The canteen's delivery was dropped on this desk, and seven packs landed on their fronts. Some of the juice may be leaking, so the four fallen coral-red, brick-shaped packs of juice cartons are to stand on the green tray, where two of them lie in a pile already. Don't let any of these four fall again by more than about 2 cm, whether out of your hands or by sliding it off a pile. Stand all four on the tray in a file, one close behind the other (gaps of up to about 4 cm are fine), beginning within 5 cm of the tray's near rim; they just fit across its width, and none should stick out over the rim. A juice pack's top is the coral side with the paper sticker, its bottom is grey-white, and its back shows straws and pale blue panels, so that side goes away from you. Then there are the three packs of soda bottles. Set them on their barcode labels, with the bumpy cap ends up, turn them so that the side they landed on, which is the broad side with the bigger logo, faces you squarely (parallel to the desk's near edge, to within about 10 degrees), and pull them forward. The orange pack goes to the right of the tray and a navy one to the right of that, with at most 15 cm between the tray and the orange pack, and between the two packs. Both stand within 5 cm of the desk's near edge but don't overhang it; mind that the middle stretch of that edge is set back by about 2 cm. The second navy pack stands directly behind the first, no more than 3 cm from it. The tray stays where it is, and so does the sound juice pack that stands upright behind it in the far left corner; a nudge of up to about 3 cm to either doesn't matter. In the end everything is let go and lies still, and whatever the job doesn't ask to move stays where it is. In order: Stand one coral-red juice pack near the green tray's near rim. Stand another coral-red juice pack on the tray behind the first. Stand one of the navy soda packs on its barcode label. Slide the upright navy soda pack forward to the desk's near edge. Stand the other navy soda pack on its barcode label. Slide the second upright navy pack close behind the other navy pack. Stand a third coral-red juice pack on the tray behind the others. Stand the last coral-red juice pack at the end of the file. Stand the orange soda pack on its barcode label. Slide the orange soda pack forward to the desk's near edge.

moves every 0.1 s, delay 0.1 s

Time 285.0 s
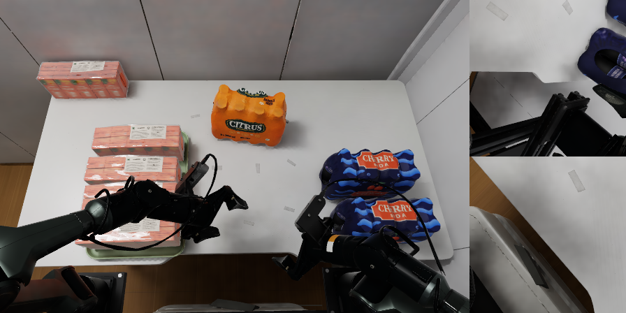C567 R536688273448584517562523575100 L505679285573568501560435546100

R497497501502502502500 L500499492
R497497502 L500499494
R497497503 L500499496
R497497503 L500500496
R497497503 L500500496
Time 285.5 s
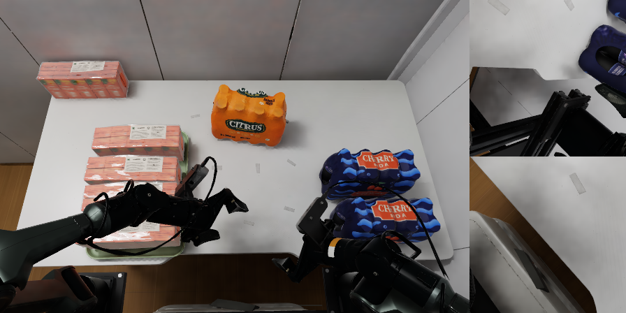C567 R535688273447583519563523574100 L505679285573568501560435546100

R498498503 L500500496
R498498502 L500500496
R499499501 L501499497
L501499498
hold
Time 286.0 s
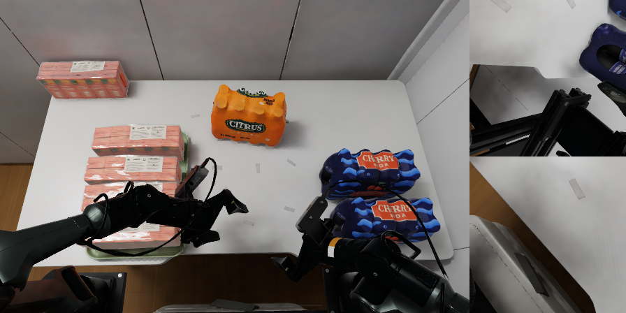C567 R535687273447582520563523574100 L505679284573568500560435547100

hold
hold
R496493513502498498500 L490499510504501504500
R492486526504497496500 L480499521509501508500
R490482534505496495500 L474499528511502510500
R490482537504495495500 L471496533513502511500
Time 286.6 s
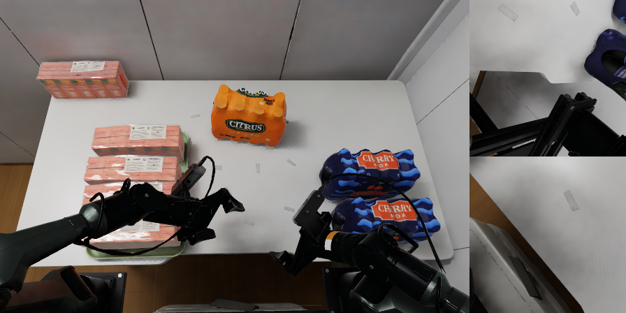C567 R532682281448582523561517577100 L499680288567574504566437542100

R491484537503494494500 L471494534513502512500
R492485537503494494500 L471493533513502512500
R492485537502494495500 L470493532512501513500
R492487538502494495500 L469492532512501513500
R493487538502494496500 L470491531512501513500
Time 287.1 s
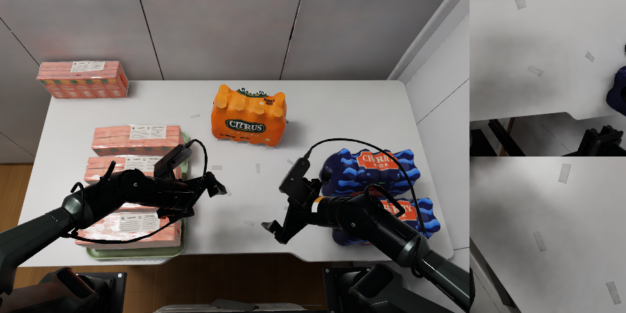C567 R527677297453585523556508582100 L487677299554583514577444531100

R493488539502494497500 L470490530512500514500
R494489539502494497500 L470490529512500514500
R494489539501494497500 L470490529511499514500
R495490539501494498500 L469490528511499514500
R496490540501494498500 L469489527511499515500
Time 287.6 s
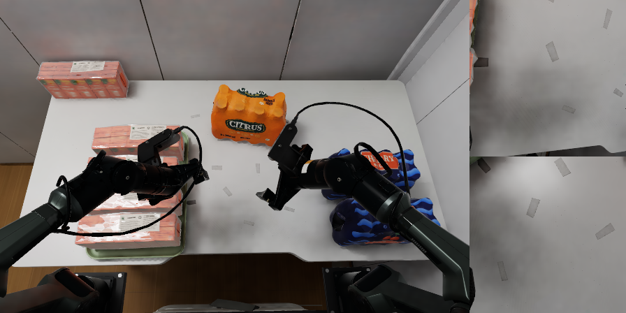C567 R524672315454586524549502587100 L476675308538589525587456524100

R496491539502493498500 L469488527511499514500
R496491540502493499500 L472488525510498513500
R497492540502493499500 L475489522509498512500
R497493540501493500500 L478489520509498511500
R498493540501493500500 L484491516506499507500
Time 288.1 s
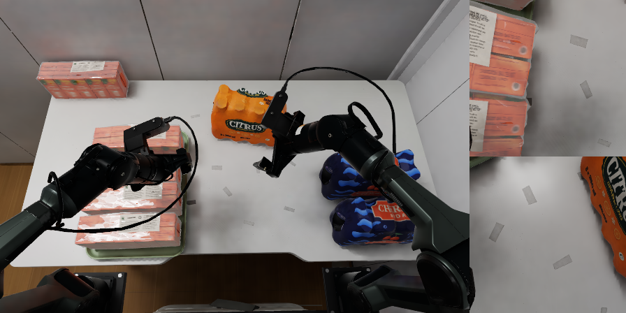C567 R522668332454585524541497591100 L466672315523591534593469522100

R498494540502492501500 L491493511504499504500
R498494539502492501500 L496494508503500502500
R498496540502492501500 L498495506
R499497541502492501500 L498495507
R499498540502492502500 L498495507
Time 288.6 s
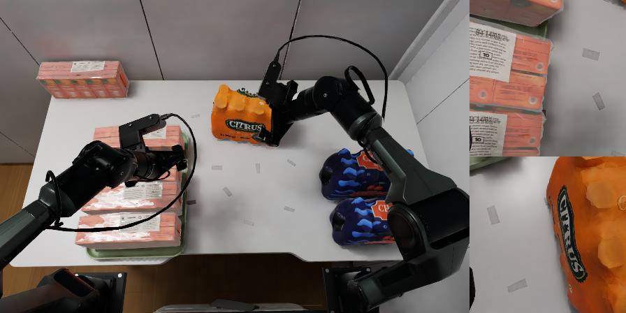C567 R520666348451584523532492594100 L465671316521591535593471522100

R499503536501491502500 L499496505
R498507530499491502500 L499498503
R498509524498492502500 L499500502
R498508518498494501500
R499505513498495501500
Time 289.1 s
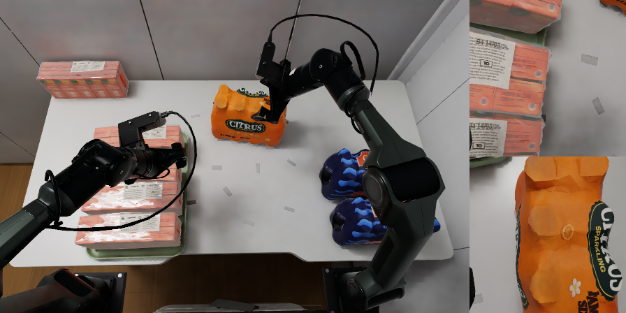C567 R519669362448583519522491597100 L464671317520591537593471521100

R498506507498496501500
R498507503497497501500
R498508500496498501500
R498508499496498501500
R498508499496498501500
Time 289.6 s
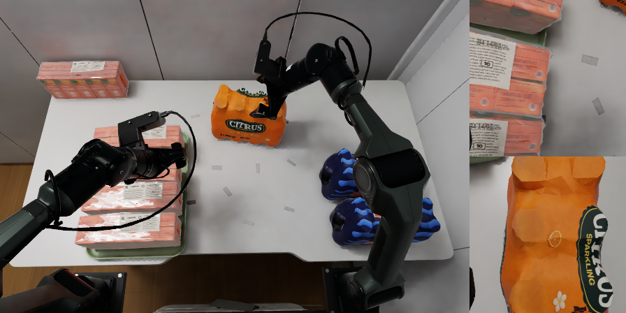C567 R518672364448584516519493598100 L464670317520591537593471521100

R498508499496498501500
R498506499497498501500
R499503499498498501500
hold
R500499498
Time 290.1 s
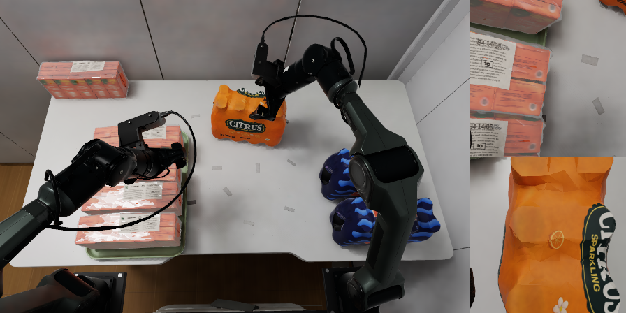C567 R518675365448584514517495598100 L464670317520591537593471521100

R500499498
R500499498
R500499498
hold
hold
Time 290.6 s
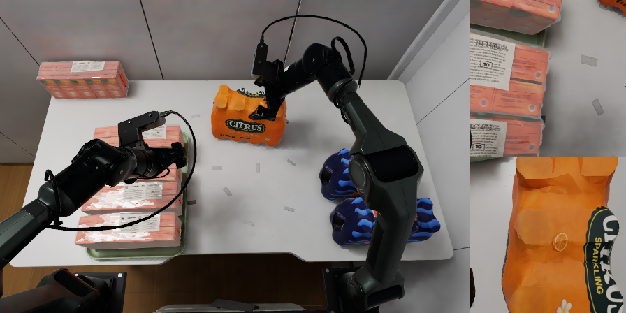C567 R517675364447584512516496599100 L464670317520591537593471521100

hold
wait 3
R500504502498500500500
R501508503
R499513503497500500500
R498514502
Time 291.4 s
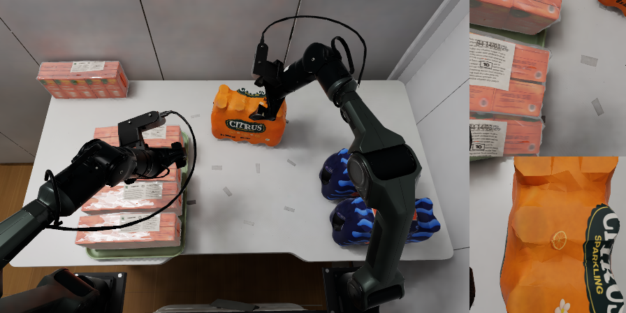C567 R518677365447584510516499599100 L464670317520591537593471521100

R496513502
R496510502
R496509502500500500500
R497510502
R496511501
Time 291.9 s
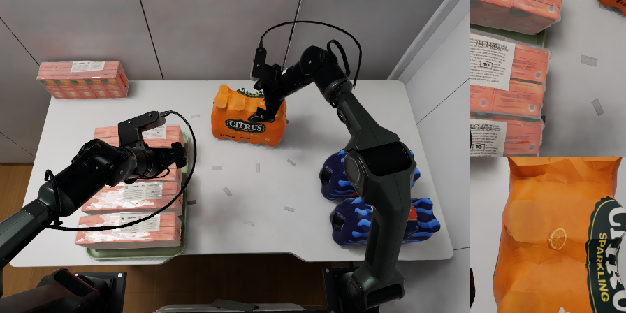C567 R517681365447584509516500599100 L464670317520591537593471521100

R496510502
R497508501
R497506500
R497504499
R497503499
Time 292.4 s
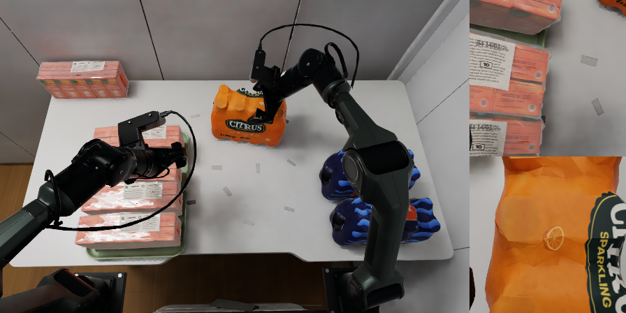C567 R517683366447584509517500599100 L464670317520591537593471521100

R497502499
R497502499
R497502499
R497501499
R498500499
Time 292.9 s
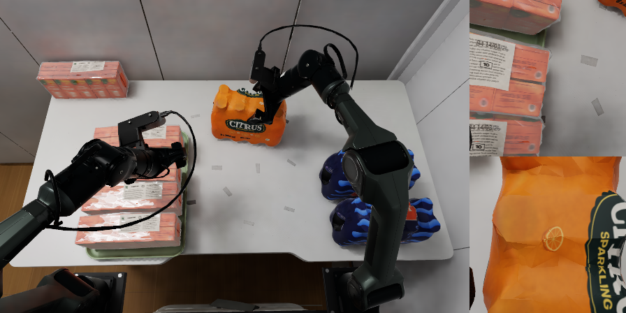C567 R517683366447584509517500599100 L464670317520591537593471521100

R498500499
hold
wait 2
R499500499500499500460
R499500499500499500460
R499500498499499500460
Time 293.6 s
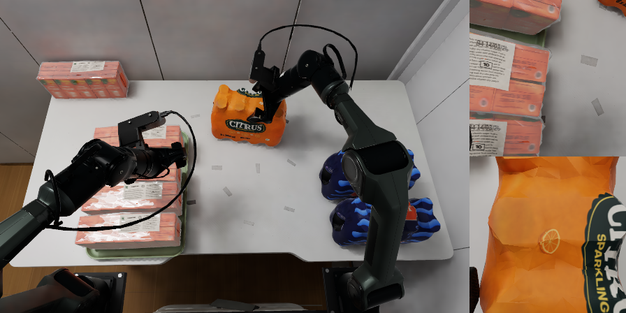C567 R517683366447584510517499598093 L464670317520591537593471521100

R499499499500499500460
R499499499500499500460
hold
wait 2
R497500483497497500490
R495501468494495500490
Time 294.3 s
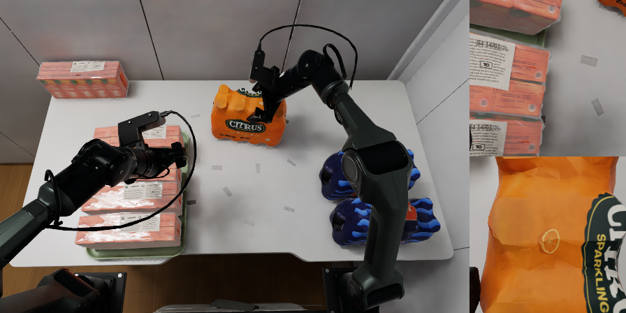C567 R517683366447584510517499598092 L464670317520591537593471521100

R493502457492493500490
R494503445492492500490
R495503439492491500490
R495503451494492500490
R496504452495493499490
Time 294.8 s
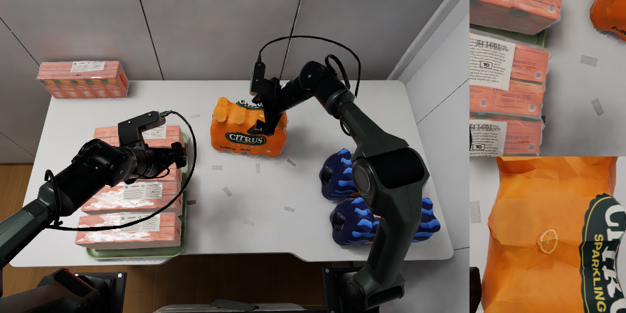C567 R516683352446584505513503599091 L464670317520591537593471521100

R498505450496494499490
R500505459496495499490
R500506454495494499490
R501507449495494499490
R501507456495494499490
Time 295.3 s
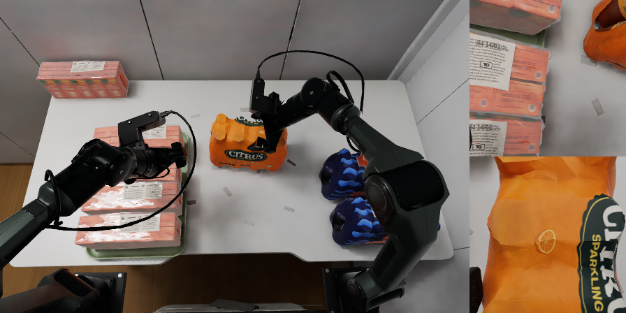C567 R516682341446584505511501599090 L464670317520591537593471521100

R502508451494493499490
R502508447494493499490
R503508440494493499490
R503509435493493498490
R503510447493493498490
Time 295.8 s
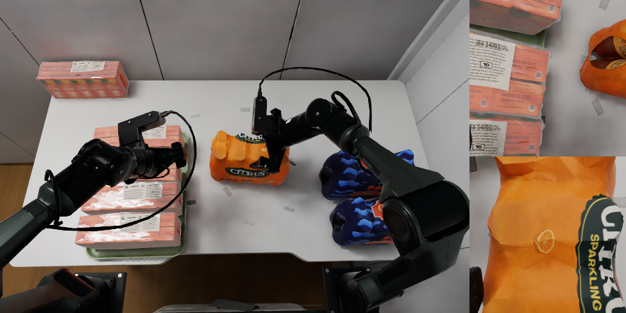C567 R517681327445584504508500600089 L464670317520591537593471521100

R503510447493493498490
R504510445494493498490
R505511439494493498490
R505512434493493498490
R506512431491493497490
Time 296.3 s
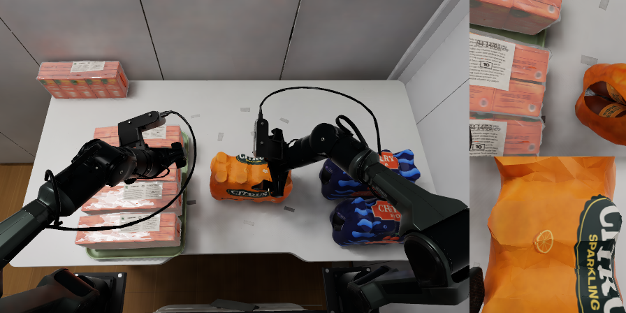C567 R517681313445583504504498600088 L464670317520591537593471521100

R506513432491493497490
R507513445490494497490
R507514449490494497490
R508514453491495496490
R508514453491495496490
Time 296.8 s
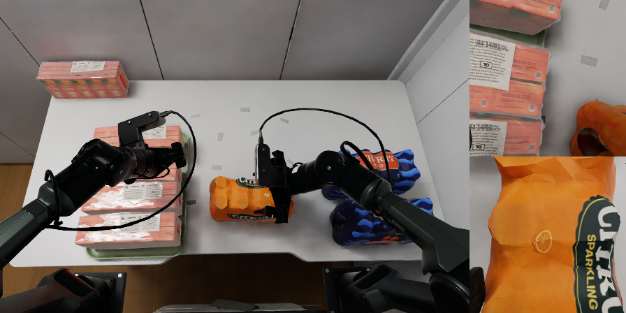C567 R518680300444583502500497600087 L464670317520591537593471521100

R508514455490496496490
R508515457490496496490
R509515460490496496490
R509515463490496496490
R509515464490496495490
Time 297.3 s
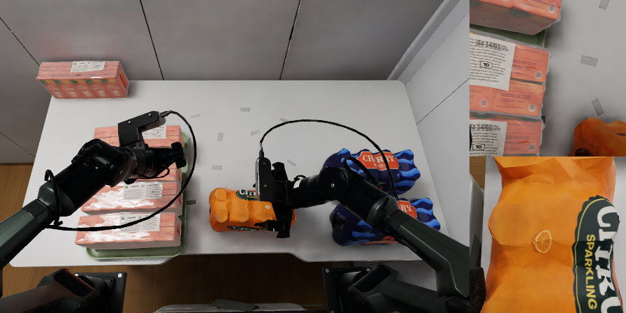C567 R518680293444583502498496600086 L464670317520591537593471521100

R509515464490496495490
R510516464489496495490
R510516466489496495490
R510516469490496495490
R510516471490496495490
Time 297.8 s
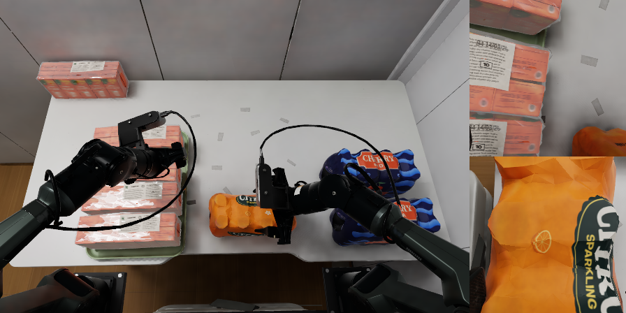C567 R518680290444583502498497600086 L464670317520591537593471521100

R510516472490496495490
R510515472490496495490
R510515472490496495490
R510515472489496495490
R510515473490496495490
R510515473490496495490
R510511481493495497490
R510508488495494498490
R510506493497493498490
R510504497498494499490
R509503501500495499490
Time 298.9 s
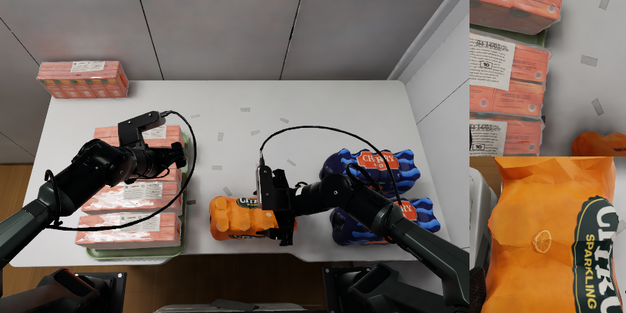C567 R518680289443582499495498600086 L464670317520591537593471521100

R508502503502495499490
R508501505503495499490
R508499508504495499490
R507499509505496500490
R509499508505490499490
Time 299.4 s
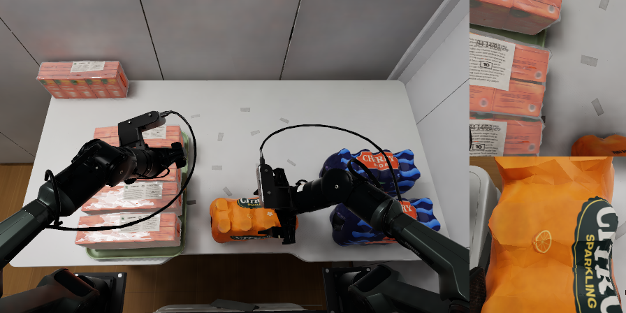C567 R519680290443582496491499600085 L464670317520591537593471521100

R510499507505485499490
R509499506505486499490
R508499505506490499490
R507499506506494499490
R507499507506496499490
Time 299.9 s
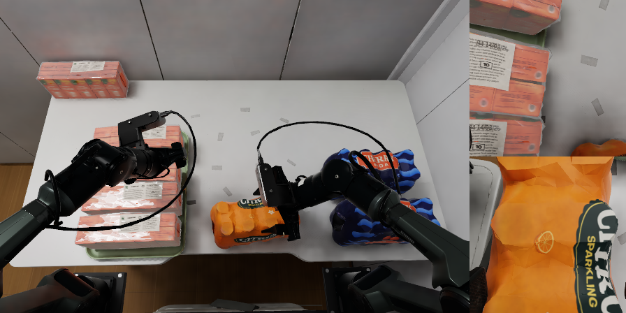C567 R520680290443581489482500598084 L464670317520591537593471521100

R507499507506496499490
R507499507506496499490
R506499506506497499490
R504499506505498499490
R503499506504499499490
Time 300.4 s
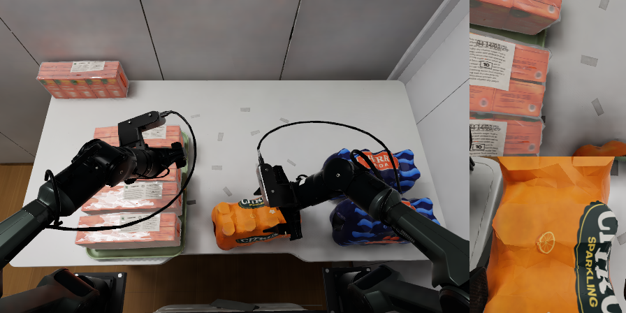C567 R521680290443581489479499598083 L464670317520591537593471521100

R503499505504499500490
R502499505503500500490
R502500504503500500490
R501500504
R501499503
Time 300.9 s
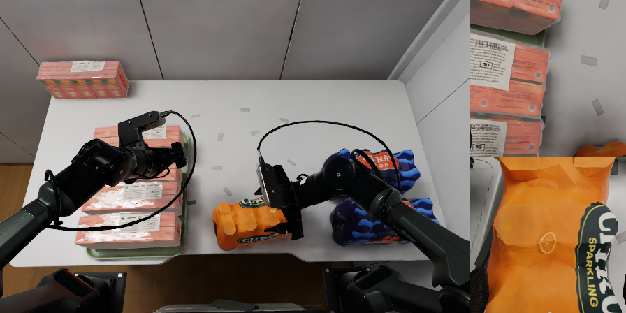C567 R521680290443582489477498597082 L464670317520591537593471521100

R499499501500503500490
R496499499498505501490
R494499497496507502490
R491499495494510502490
R492499495493510502490
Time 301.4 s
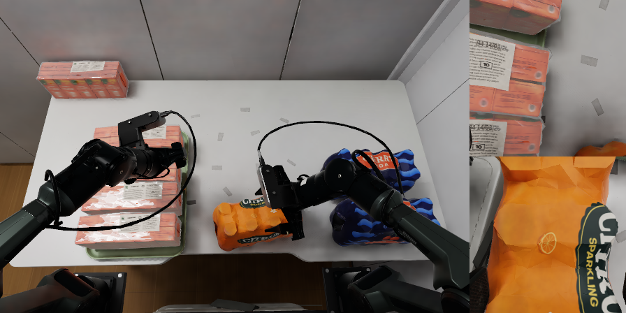C567 R521680290444582490478497597082 L464670317520591537593471521100

R493500496493515502490
R493500495494519502490
R492500496494517502490
R492500498493514503490
R491500500493511503490
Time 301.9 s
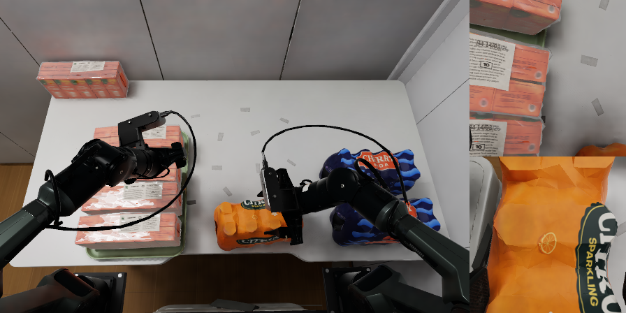C567 R522680289444582495485496599082 L464670317520591537593471521100

R492500500493511503490
R492500500493511503490
R492500500493510503490
R492500500493510503490
R492500500494510503490
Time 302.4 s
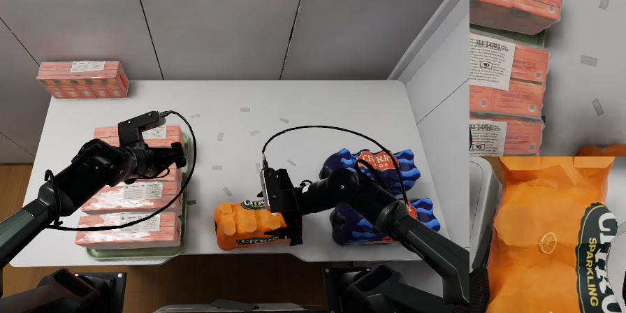C567 R521680289443582495486496599081 L464670317520591537593471521100

R493500500494509502490
R495501500494508502490
R497501500495506501490
R497501500495505501490
R498501500496504501490
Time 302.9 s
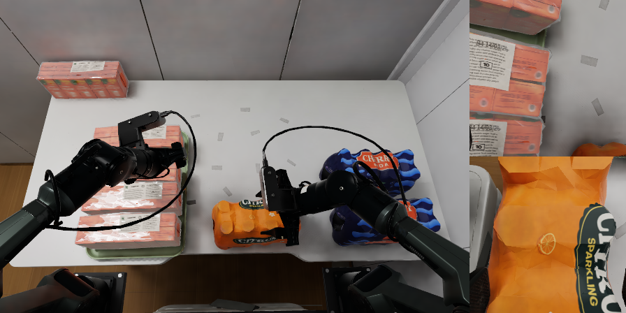C567 R520679289442581496491498600081 L464670317520591537593471521100

R499501500497503500490
hold
hold
hold
hold
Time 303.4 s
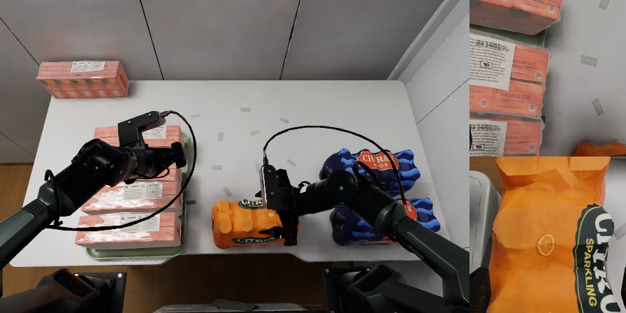C567 R519679289441581496493500600080 L464670317520591537593471521100

R502501498501498499520
R504502497503495499520
R507493497503494499516
R511486494503492498500
R514475494503492498500
